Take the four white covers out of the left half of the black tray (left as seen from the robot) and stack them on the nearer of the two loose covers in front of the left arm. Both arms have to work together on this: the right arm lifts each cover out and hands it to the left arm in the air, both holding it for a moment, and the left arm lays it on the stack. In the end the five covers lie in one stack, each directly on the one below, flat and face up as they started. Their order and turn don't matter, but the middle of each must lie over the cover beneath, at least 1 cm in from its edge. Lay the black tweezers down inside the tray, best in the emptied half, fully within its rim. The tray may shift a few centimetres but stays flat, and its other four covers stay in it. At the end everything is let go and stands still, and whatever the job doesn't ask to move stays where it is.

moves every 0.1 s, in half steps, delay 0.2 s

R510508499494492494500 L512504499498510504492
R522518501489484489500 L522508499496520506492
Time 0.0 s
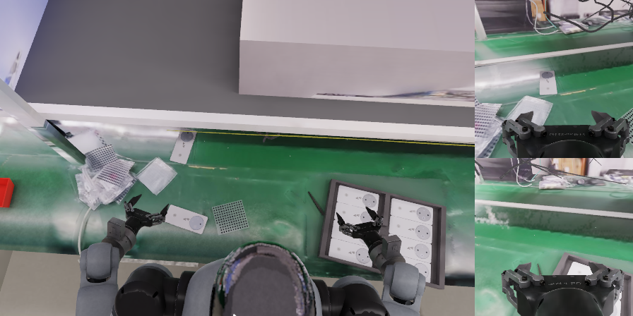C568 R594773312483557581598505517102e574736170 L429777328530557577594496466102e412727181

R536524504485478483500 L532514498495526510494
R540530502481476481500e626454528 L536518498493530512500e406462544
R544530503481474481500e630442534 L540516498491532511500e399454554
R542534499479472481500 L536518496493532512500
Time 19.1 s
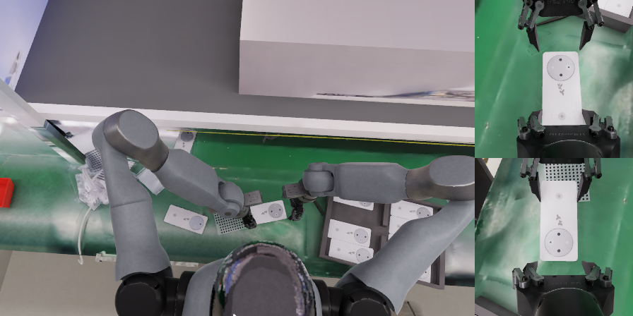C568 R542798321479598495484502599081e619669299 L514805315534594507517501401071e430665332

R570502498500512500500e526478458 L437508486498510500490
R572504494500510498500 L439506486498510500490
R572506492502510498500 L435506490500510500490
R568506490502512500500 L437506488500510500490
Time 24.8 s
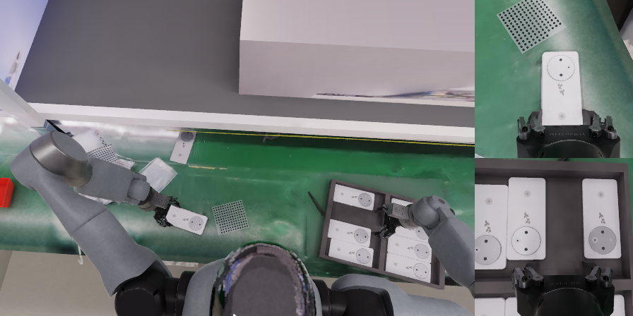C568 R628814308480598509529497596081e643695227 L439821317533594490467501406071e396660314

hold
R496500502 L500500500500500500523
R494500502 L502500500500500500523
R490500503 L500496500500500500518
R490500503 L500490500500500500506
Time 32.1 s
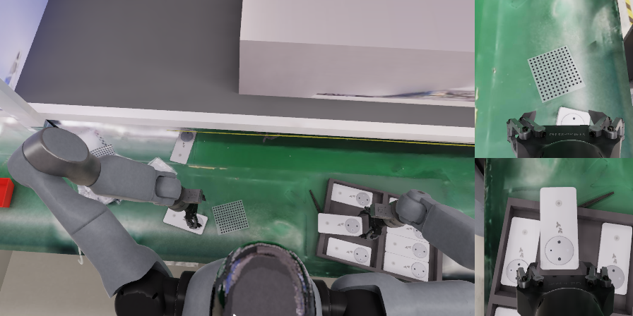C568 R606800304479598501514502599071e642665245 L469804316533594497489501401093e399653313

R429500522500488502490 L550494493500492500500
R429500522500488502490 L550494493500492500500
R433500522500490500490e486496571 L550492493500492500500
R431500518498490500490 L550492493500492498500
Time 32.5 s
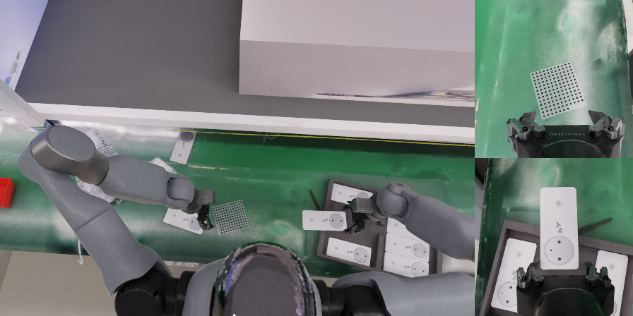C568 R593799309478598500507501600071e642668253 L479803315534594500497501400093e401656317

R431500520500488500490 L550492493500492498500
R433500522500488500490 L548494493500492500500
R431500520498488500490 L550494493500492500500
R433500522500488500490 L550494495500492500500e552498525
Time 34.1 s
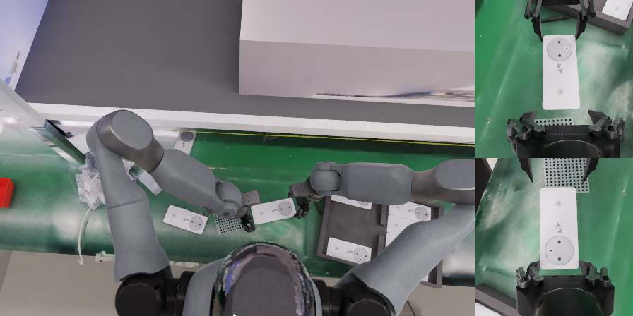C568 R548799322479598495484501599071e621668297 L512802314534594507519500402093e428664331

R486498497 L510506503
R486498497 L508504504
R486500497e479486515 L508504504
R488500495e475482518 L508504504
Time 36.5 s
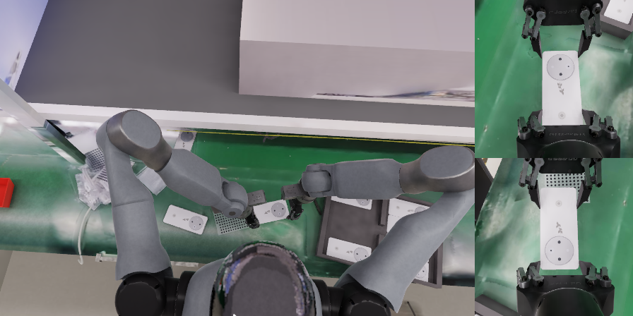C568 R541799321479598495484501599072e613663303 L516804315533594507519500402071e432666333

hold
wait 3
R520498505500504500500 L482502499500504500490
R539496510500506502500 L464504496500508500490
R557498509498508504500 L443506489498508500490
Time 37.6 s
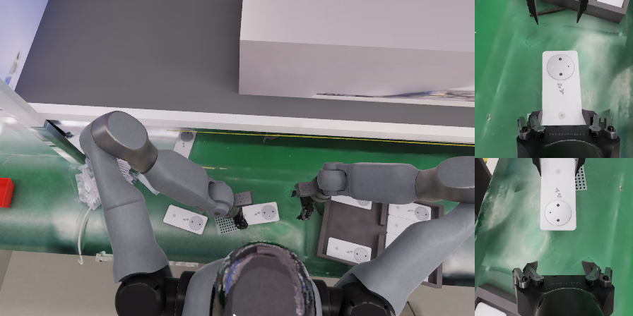C568 R552798321475597495490502599081e621662295 L505806314534594504511501401071e424663330

R570506498498512502500 L435508484498510500490
R570506498500512504500 L433508486498510502490
R572508496500510504500 L435506488498510502490
R572508496500510504500 L435506488498510500490
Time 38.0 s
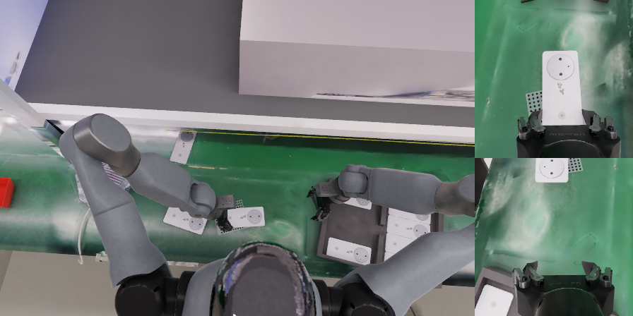C568 R566799321472596497497503600081e629662284 L492807312534594502503501400071e415660326

R570506498500512504500 L435506490498510500490e456490475
R572508498498512504500 L433508490498510502490
R572508498498512504500 L435508490500510502490
R574508498500512502500e527522444 L435506490500510502490
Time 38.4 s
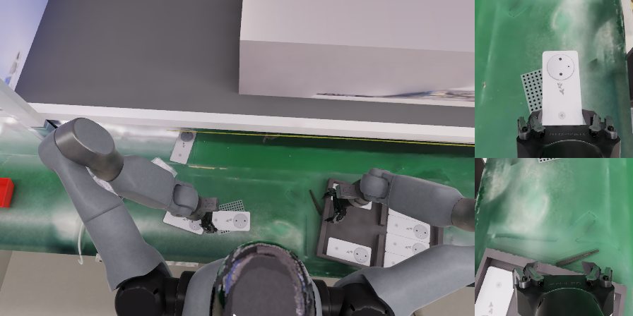C568 R580801319468595498504503600081e635663273 L479808310534594499494501400071e408657321

R572508496500512502500e525524442 L435506488498510500490
R570506498500512504500 L435506490498510500490e464492472
R572506498500512504500 L434508494500510502490e464494472
R574508498500512504500 L436508494500510502490
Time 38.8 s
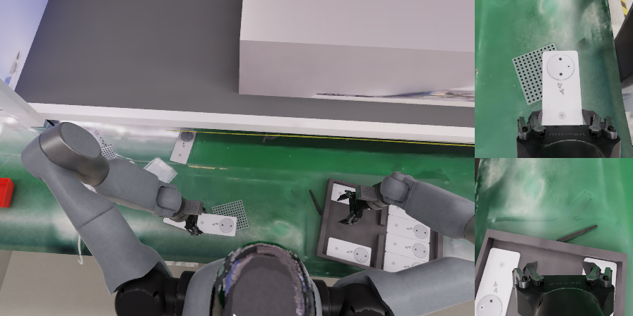C568 R594802318465594500511504599081e639667263 L466810308534594496485501401071e402654317

R572508498498510504500 L435508492498510502490
R574508498498510502500 L433506492498510500490
R574508496500512502500e508520469 L434506494500510500490e474494475
R546506495500508502500e507516476 L458506497
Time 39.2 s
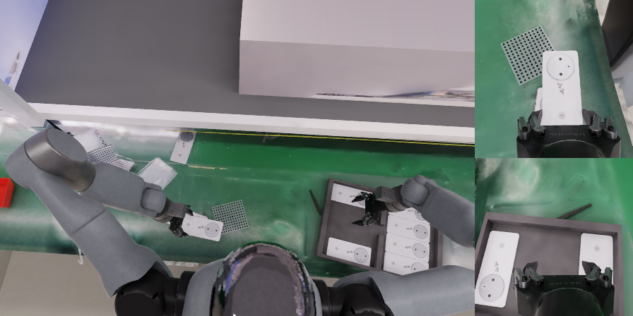C568 R607803317462592502518505598081e642670256 L453811307533594493477500403071e397653312

R540504500500508502500 L466504496500502502490
R542502499500506502500 L462502494500506500490
R548506497498508500500 L458504495498506500490
R528504496 L476504497
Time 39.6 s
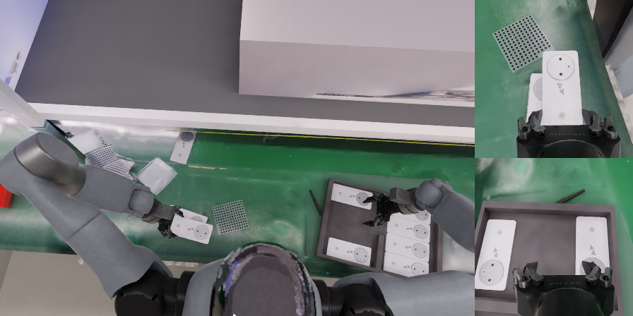C568 R617804316460592504523506597081e643673252 L443812306532594491472501404071e394652309

R522504499500504500500 L480502499500502502490
R522502499 L480502495
R524502497500504502500 L478502497500502500490
R520502499 L482502497
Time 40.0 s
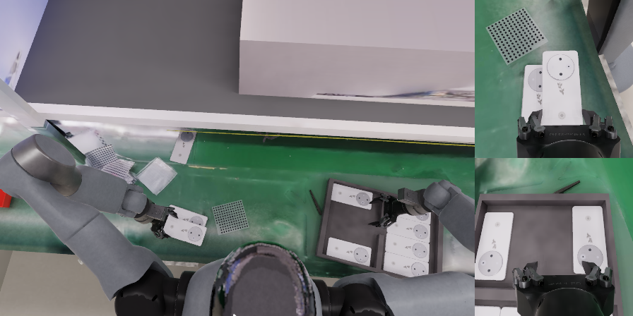C568 R623805315460592505526506596081e643674252 L438813305532594490469500405071e393651308

R518504499 L486502499500502500490
R514502499498502500500 L488500499
R514500499 L488500499500502502490
R514500501500502500500 L488502497
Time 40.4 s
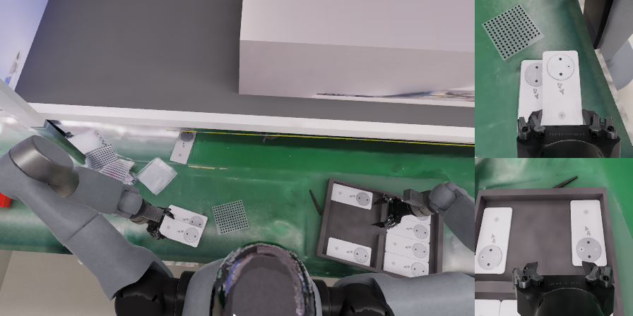C568 R626806315459591505528507596081e643675251 L435813305532594490467501405071e393651307

R514502499 L488502497500502500490e489502491
R508502500 L492500498e489502491
hold
hold
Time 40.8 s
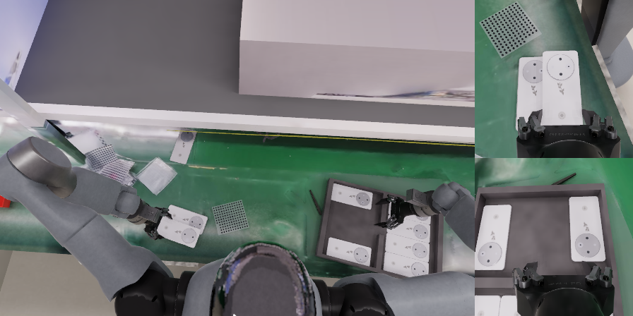C568 R629806315459591505528507596081e643675252 L433813305531594490466501406071e392651306

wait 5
R498524500 L505502512
R496550502 L511504523
R500546496 L516506537
R504530494 L517508541
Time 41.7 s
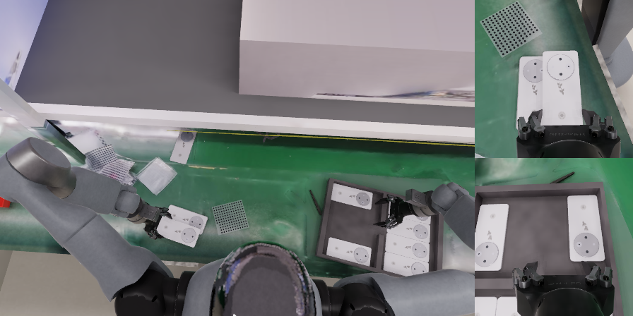C568 R628809316459591506529507596081e643675254 L433813306531594489466500406071e392651307

R502512498 L515508541
L512508535
L512508529
L507512520
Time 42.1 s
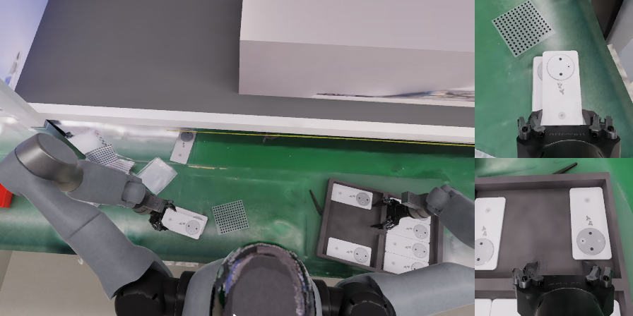C568 R628814315459591505529507596081e642677260 L436815312531594489466500406071e394653310

L505514512e496518506
L502514506e494518504
L502512506
L500512506
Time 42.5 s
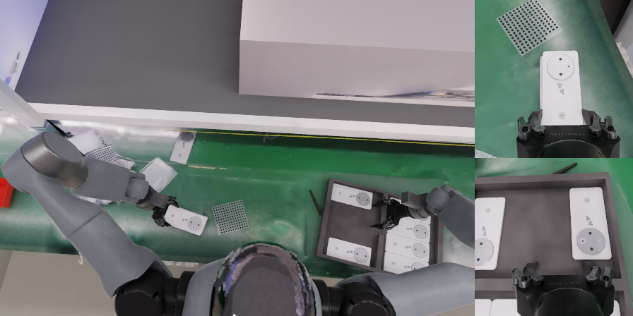C568 R628814315459591505529507596081e642677260 L438817316531594489466500406071e395656312

L500512508
L500510506
L502510504
L502506502
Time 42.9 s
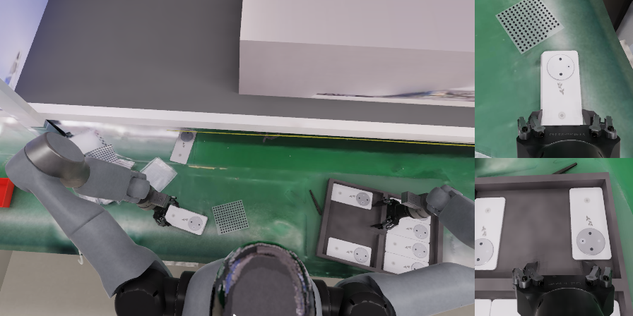C568 R628814315459591505529507596081e642677260 L438819317531594489466500406071e395658313

L500502502
L500502504
L500502504
hold
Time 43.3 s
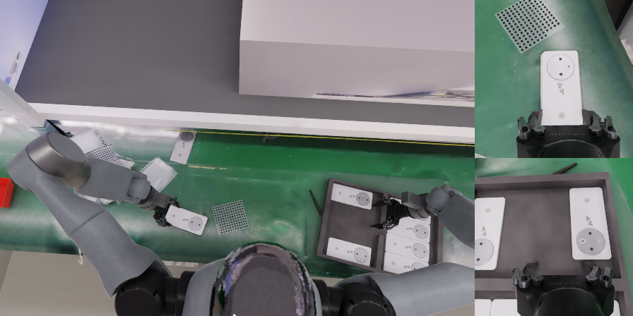C568 R628814315459591505529507596081e642677260 L438820317531594489466500406071e395659313

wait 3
R496500502 L500500500500500500524
R490502503 L500500500500500500524
R488502499 L500494500500500500518
R486502495 L500490500500500500505
R481502491 L498476498
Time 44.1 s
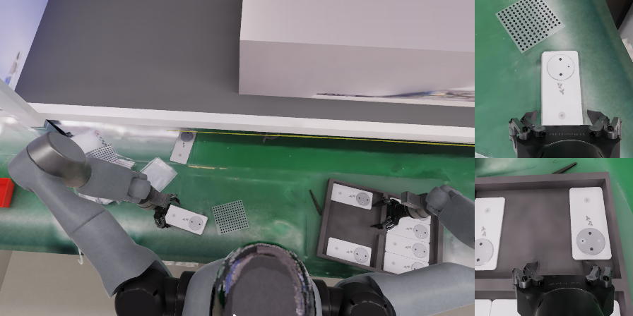C568 R628814315459591505529507595081e642677260 L438820318531594489466501406088e395659313

R479500485 L496464498
R479500485 L498476498
R487500489 L498480496
R489500491 L496476494
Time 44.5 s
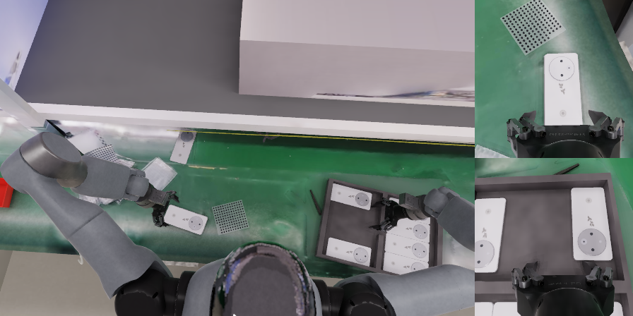C568 R627814314460591506529506595082e642677258 L438815319531595490466501406093e394655311

R489500491 L498476498
R490500493 L498480496
R490500493 L498484496
R492500492 L498486498
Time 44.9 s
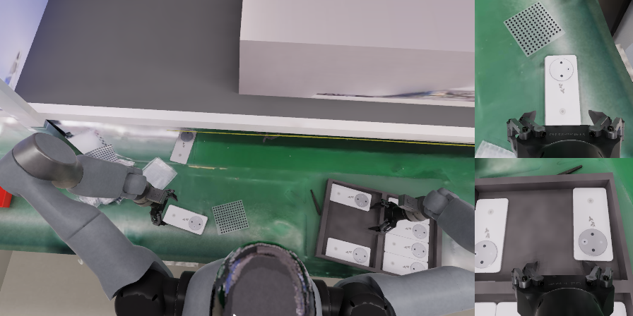C568 R626814313460591506529507595082e643677257 L437812319531595490466501406093e394651309

R492500494 L498490496
R490500493 L500494496e491500490
R487498489 L502498494e492504492
R487498487
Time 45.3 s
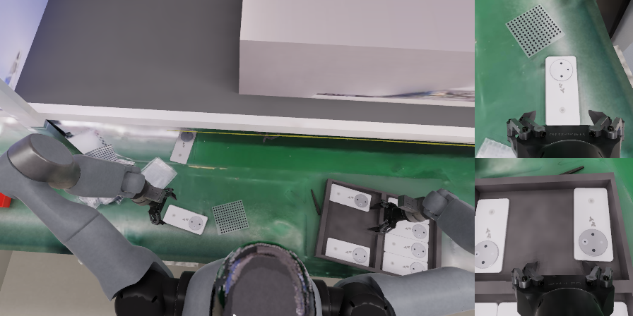C568 R625814312460591506529507595082e643677256 L436809319531595490466501406093e394649307

R490498493
R494498496
R494498498
R496500500
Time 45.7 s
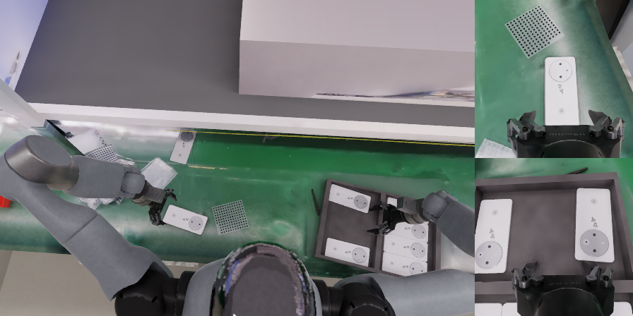C568 R624814311460591506529507595082e643677254 L437809318531594490466501406093e393649306

R496500500
R496500500
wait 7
R504490498
R512482493
R516488527504506500500
R513496557506512498500
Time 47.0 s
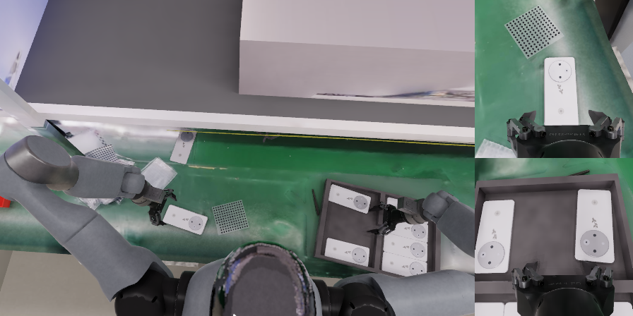C568 R624813310459591505528508596082e643677254 L437809318531594489466501406093e393649306

R511500551504508496500
R512502539502506498500
R512504537502506498500
R512502535504506496500
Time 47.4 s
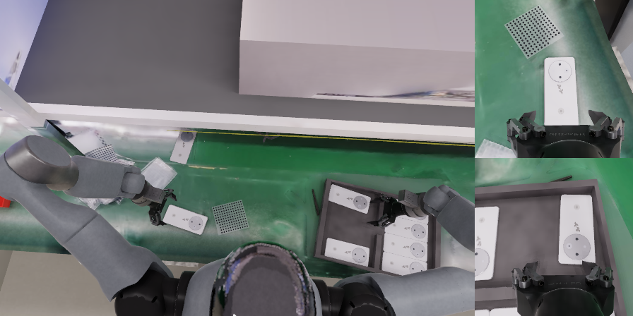C568 R625811318459591510533505594082e643676256 L437809318531594489466501406093e393649306

R510502527502506496500
R509502521
R511500517502502498500
R507504510e500504500
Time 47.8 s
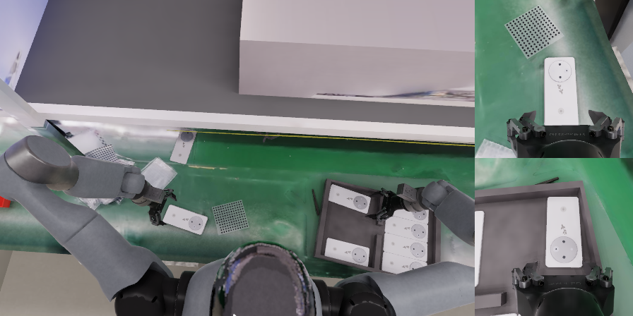C568 R625812325460591513537503593082e642676261 L437809318531594489466501406093e393649306

R500506504
R498506502
R498506502
R500508502
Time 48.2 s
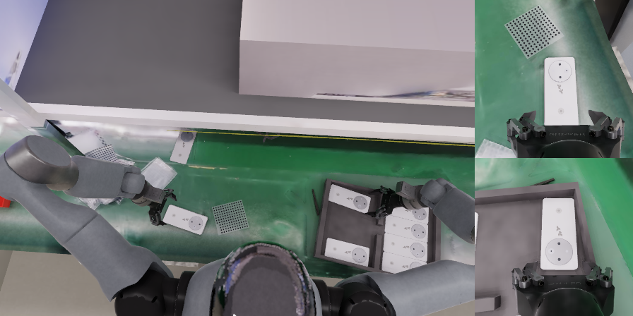C568 R625812327460591514538502593082e641677262 L437809318531594489466501406093e393649306

R504512502
R506508500
R508504500
R508502502
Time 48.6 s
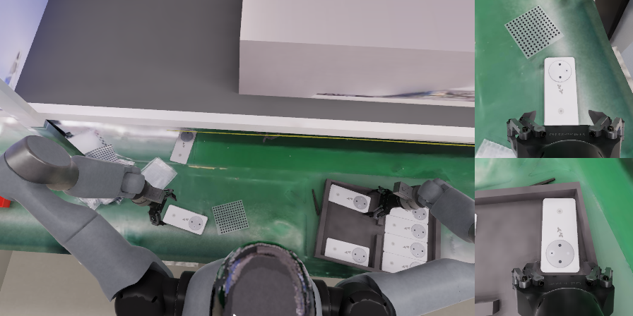C568 R624813327460591514538502593082e641677263 L437809318531594489466501406093e393649306

R506500502
R506500502
R506500502
R506500502
R504500502
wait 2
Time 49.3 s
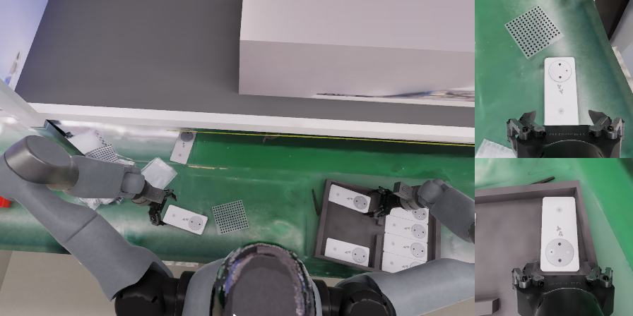C568 R624814327461591514538502592082e641678264 L437809318531594489466501406093e393649306

hold
R502500500500502500475 L514498499500498500500
R502500498500502500475 L528496498500494500500
R500500498500502500482 L544494495500492500500
R498500498500502500486 L548494493498492500500
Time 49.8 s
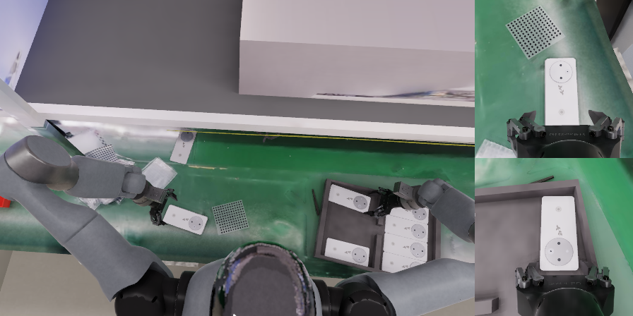C568 R625814327461591514538502592073e641677263 L438808318531595490468501405093e393649306

R502488498500500500486 L552492493498492498500
R504476498500500500486 L552492493500492498500e498508502
R506454496 L552494493500492500500e496510502
R504436492 L554494491500490498500
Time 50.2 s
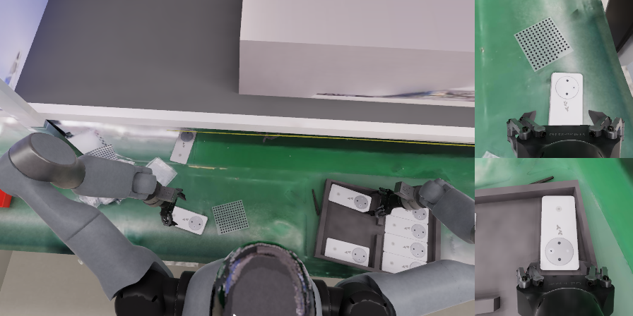C568 R625812327461591514539502592071e642677261 L448807318532594492474500403093e394650308

R482448497502496502490 L552492493500490498500
R458466501502492502490 L550492491500490498500
R440480496500488502490 L552492493500492500500
R430484496500486502490 L552494491500492500500
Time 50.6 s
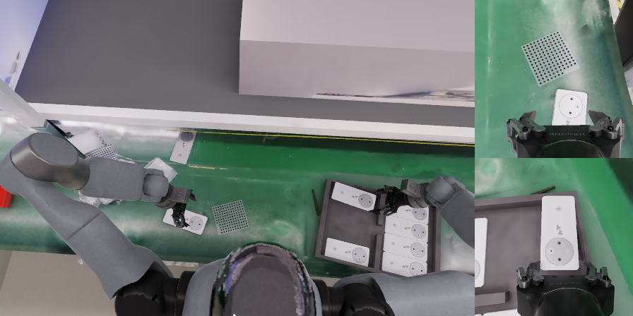C568 R625803326462591514538501592071e643675253 L457806317532594494481500402093e394651309

R426490494498486500490 L552492495500492498500
R424494495498484500490 L550494491500492498500
R424496495500484502490e497498518 L550494495500492500500
R423500493500484502490e497500520 L552494491500492500500e507520516
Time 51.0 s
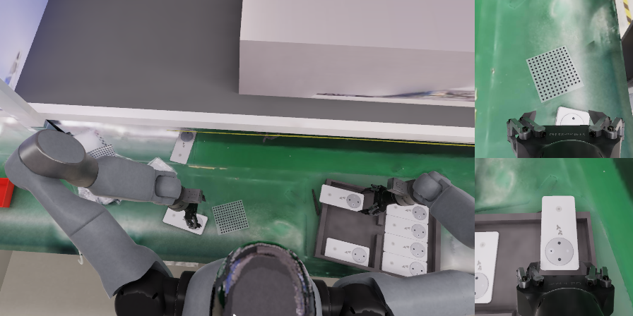C568 R611800325460591510529502596071e642672254 L469804316533594497489500401093e397653312

R423500493500486502490 L552492495500492500500e507522516
R423500493498484500490 L552492491498490498500
R423500493498484500490 L552492495500490498500
R423500493500484500490 L550494493500492500500
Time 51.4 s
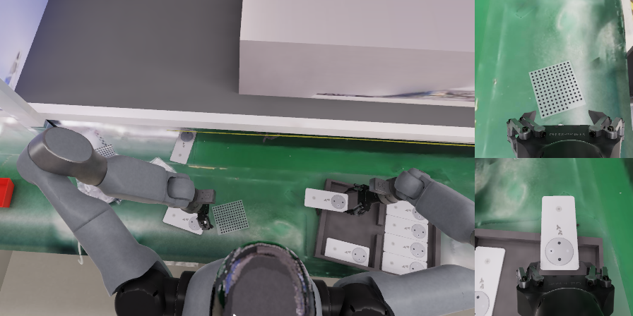C568 R597799325459591506518502598071e641671259 L479802315533594499496500400093e399657316

R425502490498484500490 L550494493502492500500e542502528
R425500490498484500490 L550494493502492498500e546498527
R425500492500486502490e486502541 L550494491500492498500
R423500491498486502490e484504541 L550494495500492500500
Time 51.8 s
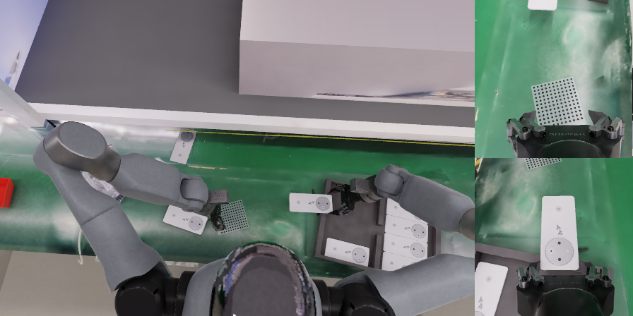C568 R582799325459591501507502600071e638669268 L489801314534594502503501400093e406659321

R425500490498484500490 L552496497500492500500
R423500493500484500490 L552500499500490500500e556502525
R425500490498486502490 L550504503500490500500e562500524
R425500488498484502490 L550506505502492498500
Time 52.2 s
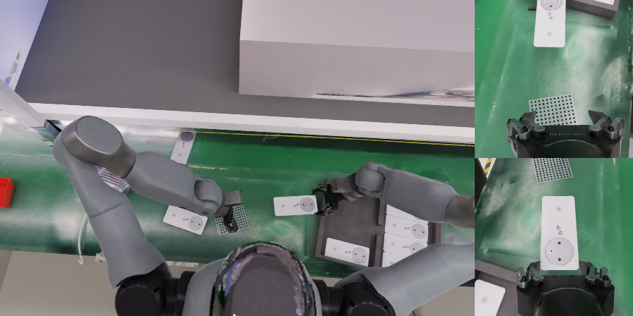C568 R567799324459591497497502600071e634669277 L500800313534594504510500401093e413661325

R455500493500490500490 L528506504
R461500490500492500490 L524510505500496500500
R457500491498492500490 L529512508500494500500e543504513
R453498489498490500490 L531510508500494500500e543502511
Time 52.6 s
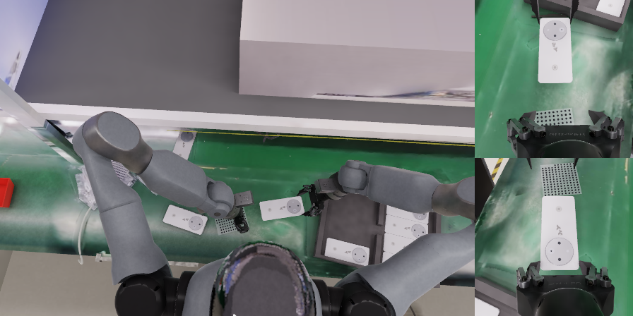C568 R556799323459591494489502599071e630669285 L507800313534594505515500401093e421662329

R474500494 L512508507
R477500491 L512506507
R477500491e498510504 L514508505
R475498491e498510504 L516508505
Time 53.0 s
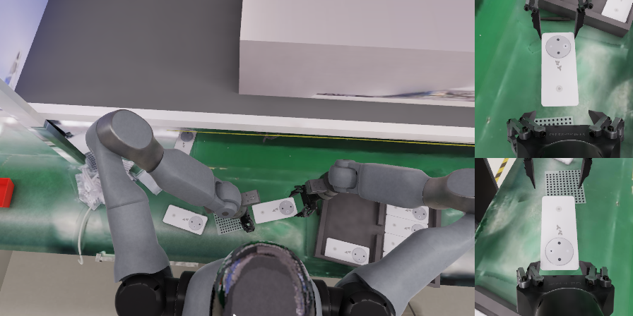C568 R549799323460591492484502599071e626669291 L512802314534594506518500402093e428663331

R480500493 L512506503
R484500493 L508504504
R486500493 L508504504
R488500493 L508506504
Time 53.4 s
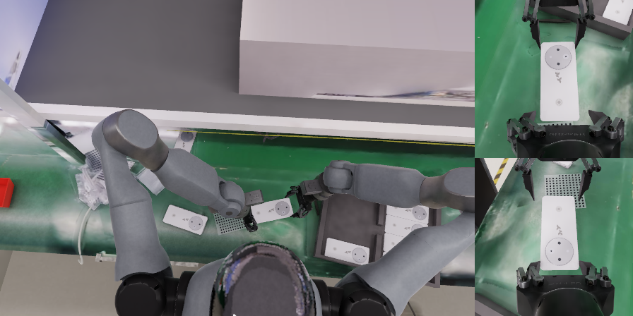C568 R545799322460591492484502599071e626670292 L514803314534594506518500402093e430664332

R488500493 L508506504
R486500493 L506504504
R490498495 L504502504
R496500496
